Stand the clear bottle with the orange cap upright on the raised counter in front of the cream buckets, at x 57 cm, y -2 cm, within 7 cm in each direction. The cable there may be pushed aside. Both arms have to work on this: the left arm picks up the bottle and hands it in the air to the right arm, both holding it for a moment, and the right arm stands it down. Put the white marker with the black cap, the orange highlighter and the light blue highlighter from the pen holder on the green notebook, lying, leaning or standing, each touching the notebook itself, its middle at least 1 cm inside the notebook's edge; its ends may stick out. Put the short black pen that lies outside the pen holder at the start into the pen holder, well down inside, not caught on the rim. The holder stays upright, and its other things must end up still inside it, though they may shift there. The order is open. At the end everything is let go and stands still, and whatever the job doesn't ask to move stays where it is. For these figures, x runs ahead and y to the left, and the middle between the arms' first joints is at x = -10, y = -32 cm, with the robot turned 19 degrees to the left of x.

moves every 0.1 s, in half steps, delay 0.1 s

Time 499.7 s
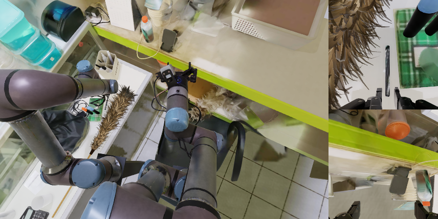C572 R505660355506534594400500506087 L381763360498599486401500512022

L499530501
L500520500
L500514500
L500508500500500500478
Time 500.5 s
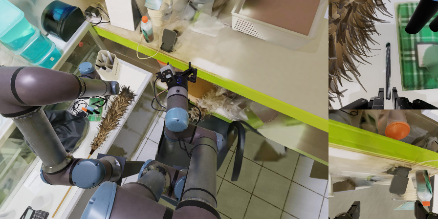C572 R505660355506534594400500506087 L381766360498599486401500512008

L500498500501500501493
L500498500501500501493
L499498499500500500493
hold
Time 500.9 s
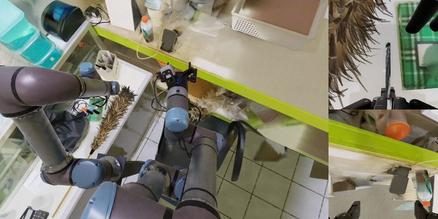C572 R505660355506534594400500506087 L381766360498599486401500512008

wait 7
L500482503
L500464503
L518432514512492505493
L534406526524486508493
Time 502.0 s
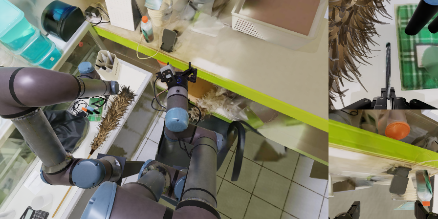C572 R505660355506534594400500506087 L381763360498599486401500512008

L566388543544472516493
L592378560561462523493
L606372576575454527493
L614368585585450529493
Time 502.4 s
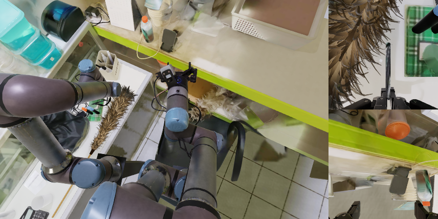C572 R505660355506534594400500506087 L389750366491599504400491500008

L601364600589446530493
L586362614593446532493
L557360629593446532493
L532360640595446530493
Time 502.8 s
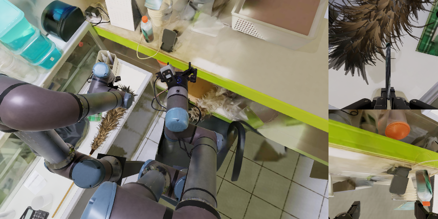C572 R505660355506534594400500506087 L400734379473589536405482473008

L502364649591448529493
L480370658586450527493
L462378661584452527493
L449384662581452527493
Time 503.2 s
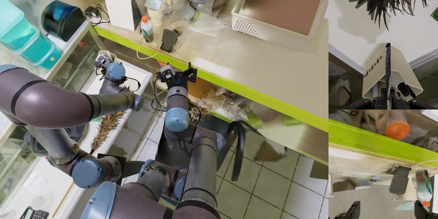C572 R505660355506534594400500506087 L401720395455570556415485450008

L447408650574456525493
L446432637567460523493
L458472597547470517493
L473504562532480512493
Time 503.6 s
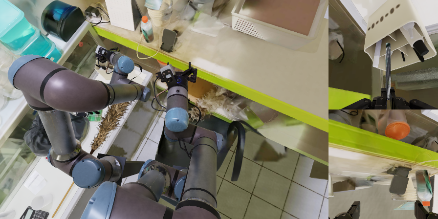C572 R505660355506534594400500506087 L395708414438545564427495432008

L484516533517488507493
L492518515508494503493
L495512507
L497508503
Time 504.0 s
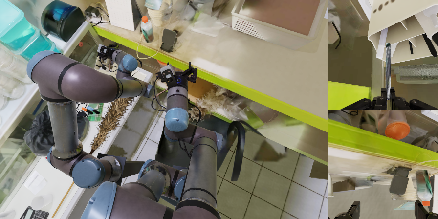C572 R505660355506534594400500506087 L392709420432536564431499427008

L499504501
hold
hold
hold
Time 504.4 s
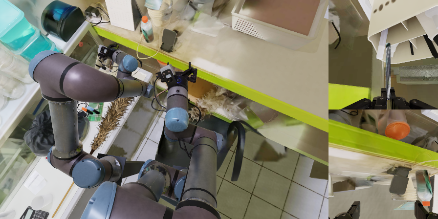C572 R505660355506534594400500506087 L392710420432536564432500427008

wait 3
L500518500
L500536500
L500564500
L500588500
L500604500
L500612500
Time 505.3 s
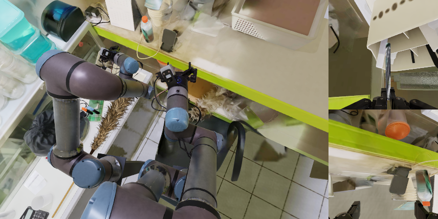C572 R505660355506534594400500506087 L392718420432536564432500427008

L500602500
L500590500
L500574500
L500562500
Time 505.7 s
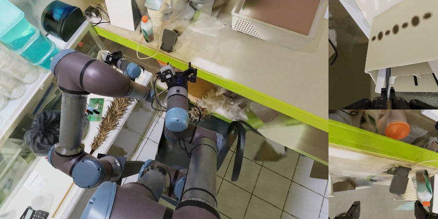C572 R505660355506534594400500506087 L392728420432536564432500427008

L500544500500500500514
L500528500500500500510
L500516500500500500510
L500508500500500500510
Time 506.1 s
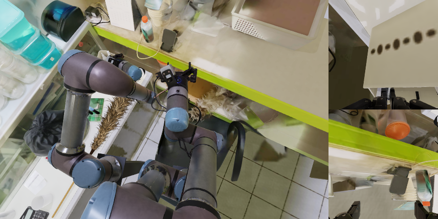C572 R505660355506534594400500506087 L392735420432536564432500427009

L500504500500500500508
hold
hold
hold
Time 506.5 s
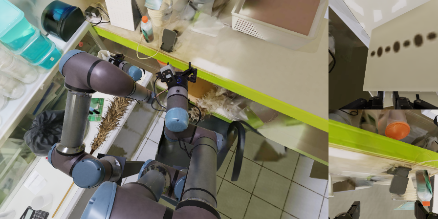C572 R505660355506534594400500506087 L392735420432536564432500427017

hold
L500480500
L500462500
L500422500499502499500
L499386499497506500500
L501356499483528496500
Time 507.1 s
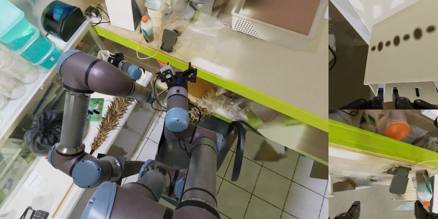C572 R505660355506534594400500506087 L392731420432536564432500427017

L501336499471552494500
L497342481458572492500
L492352461451586490500
L480384424447594489500
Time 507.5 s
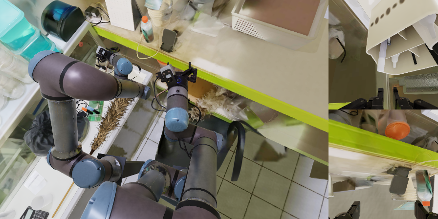C572 R505660355506534594400500506087 L392714420445545570420494440017

L470414389444598489500
L462452365444600489500
L460482351444600489500
L463518364444600489500
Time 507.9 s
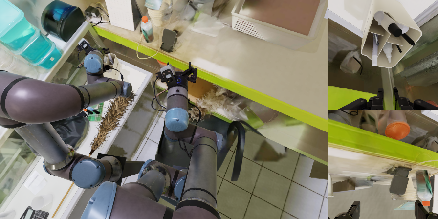C572 R505660355506534594400500506087 L387702407480567572402489484017

L471546381443600487500
L482570414448592487500
L492584443451586488500
L497574467462568488513
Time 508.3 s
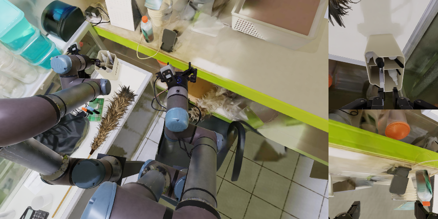C572 R505660355506534594400500506087 L384709394510583556404494526017

L500566482469554490513
L502544490481536493513
L502528496488522495513
L501514499493512498508
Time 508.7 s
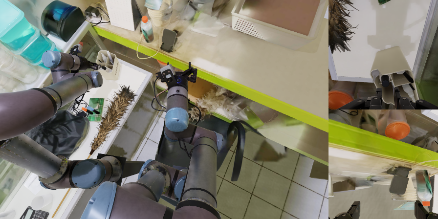C572 R505660355506534594400500506087 L384716392523588542411502546031

L501508499496506498500
hold
hold
hold
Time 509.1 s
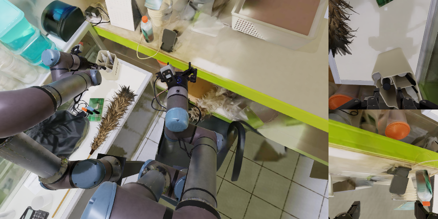C572 R505660355506534594400500506087 L384717392525588540412503548031

hold
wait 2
L504512507
L508524512
L513540521
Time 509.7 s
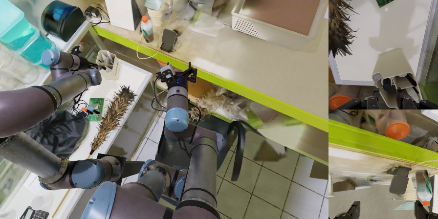C572 R505660355506534594400500506087 L384718392525588539412503548031

L516552526
L516552526
L514548525
L513540521
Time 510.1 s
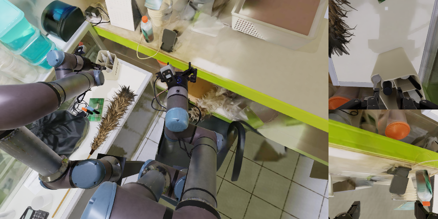C572 R505660355506534594400500506087 L386724395525588539412503548031

L510536518
L508524512
L505516509
L503506506501500501470
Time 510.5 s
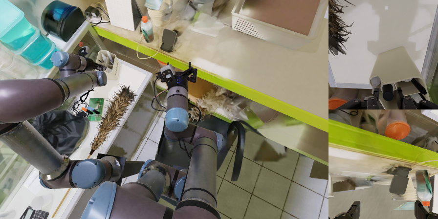C572 R505660355506534594400500506087 L387728397525588539412503548031

L501500504501500501470
L501498501501500501470
hold
L500498500500500500478
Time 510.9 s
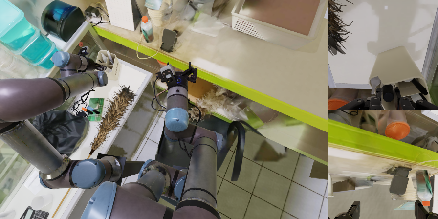C572 R505660355506534594400500506087 L387728397525588540412503548020

L500498500500500500481
L500498500500500500481
L500480500500500500481
L500460500
L500418500
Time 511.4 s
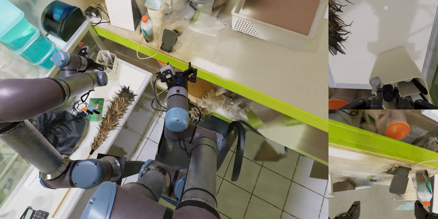C572 R505660355506534594400500506087 L387727397525589539412503548020

L501384501
L501348501
L500322500
L499304499
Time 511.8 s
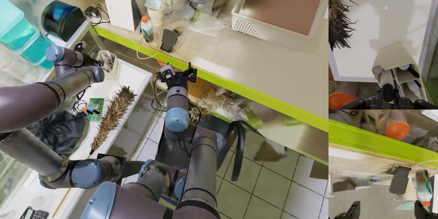C572 R505660355506534594400500506087 L387715397525589539412503548020

L499296496
L485312468497500503490
L469330439491500505490
L450408405487500509490
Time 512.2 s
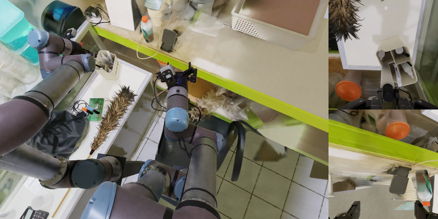C572 R505660355506534594400500506087 L386689395524589539412503548020

L436478378482500513490
L429544365481500515490
L424592356478500514490
L423616354478500514490
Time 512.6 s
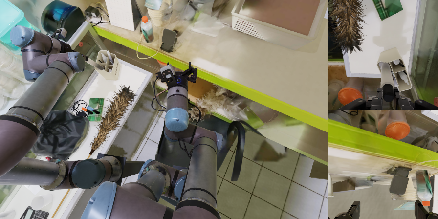C572 R505660355506534594400500506087 L379687381519593532412502548020

L423628354478500514490
L424634356478500514490
L424636356478500514490
L431630366479500513490
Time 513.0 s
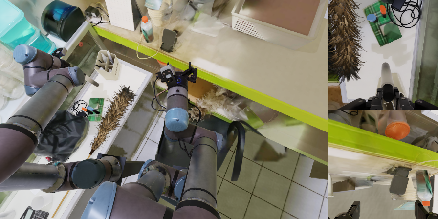C572 R505660355506534594400500506087 L371700366515596525412501548020

L437624376481500512490
L453606405487500509490
L467590433490500507490
L479562459494500505490
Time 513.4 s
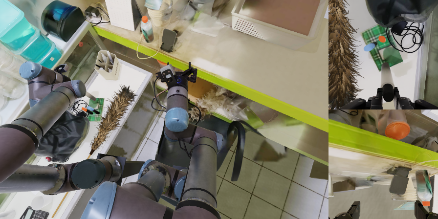C572 R505660355506534594400500506087 L363716350509598517412500548020

L488540478
L495522488
L497512494
L499508496
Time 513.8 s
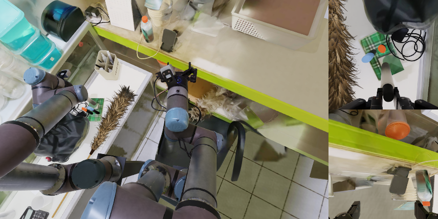C572 R505660355506534594400500506087 L361721348508598516412500548020

L499504499
hold
hold
hold
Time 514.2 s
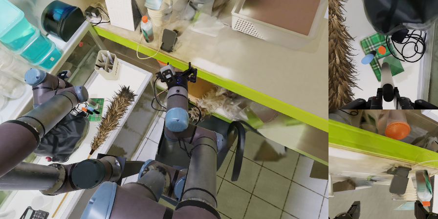C572 R505660355506534594400500506087 L361722348508599515412500548020

hold
L500510500
L500524500
L500530500
L500534500
L500526500
L500518500
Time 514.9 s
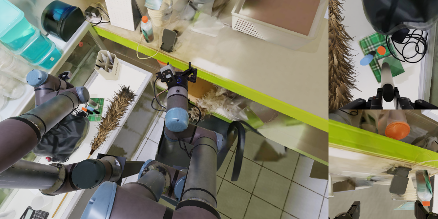C572 R505660355506534594400500506087 L361725348508599515412499548020

L501510499500500500514
L501506499500500500512
L501502499500500500512
L500500500500500500512
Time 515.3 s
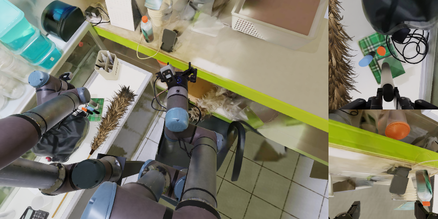C572 R505660355506534594400500506087 L361726348508599515412499548020

L501498501500500500512
hold
hold
hold
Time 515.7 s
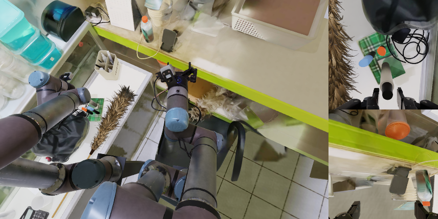C572 R505660355506534594400500506087 L361727348508599515412500548032

L500478500
L499460501
L515424505
L531398507
L559390512
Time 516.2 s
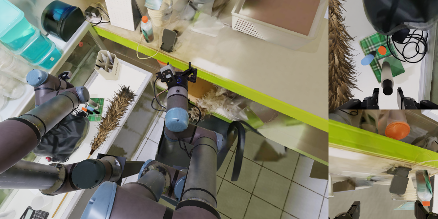C572 R505660355506534594400500506087 L362722348508599515412500548032

L583390514
L581410513500500500529
L574430511500500500529
L551454508500500500529
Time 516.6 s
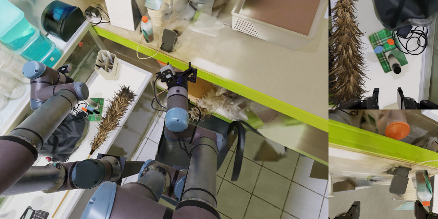C572 R505660355506534594400500506087 L371709349508599515412500548032

L532472506500500500529
L517484504500500500522
L508492503500500500505
L503496503
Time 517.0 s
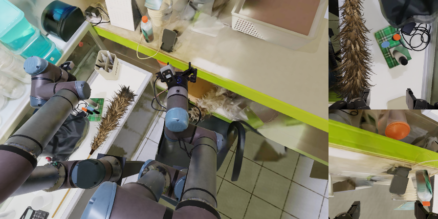C572 R505660355506534594400500506087 L375705350508599515412500548061

hold
hold
hold
hold
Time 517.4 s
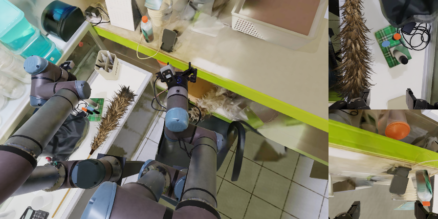C572 R505660355506534594400500506087 L375705350508599515412500548061

hold
hold
hold
hold
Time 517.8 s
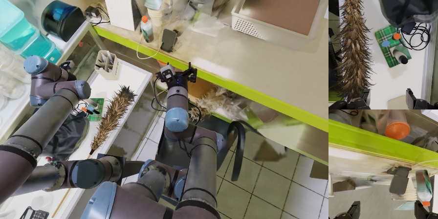C572 R505660355506534594400500506087 L375705350508599515412500548061

hold
hold
hold
hold
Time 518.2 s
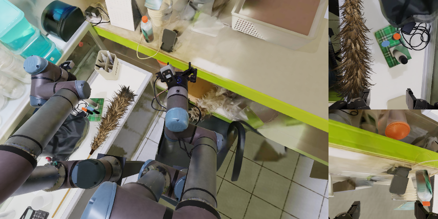C572 R505660355506534594400500506087 L375705350508599515412500548061

done
